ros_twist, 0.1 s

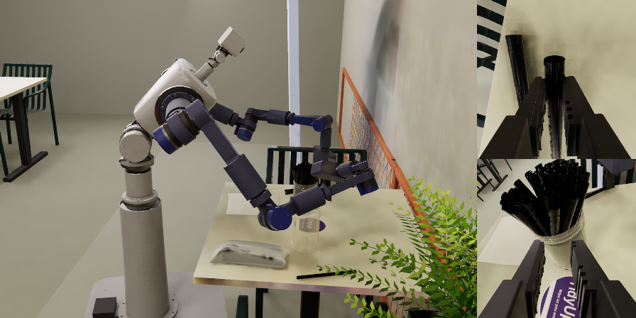R 650 -116 200, -17 87 -46, 95 3 -30, 16. L 753 200 41, 0 0 -100, 15 -99 0, 10. Base. Camera 126 -1830 912, 11 93 -34, 99 -12 0

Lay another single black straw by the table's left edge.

right_twist: {linear: {x: -0.010, y: 0.044, z: 0.007}, angular: {x: 0.17, y: -0.06, z: 0.13}}
right_gripper: {position: 0.017}
left_twist: {linear: {x: 0.000, y: 0.000, z: 0.000}, angular: {x: 0.00, y: 0.00, z: 0.00}}
left_gripper: {position: 0.007}
cmd_vel: {linear: {x: 0.000, y: 0.000}, angular: {z: 0.00}}
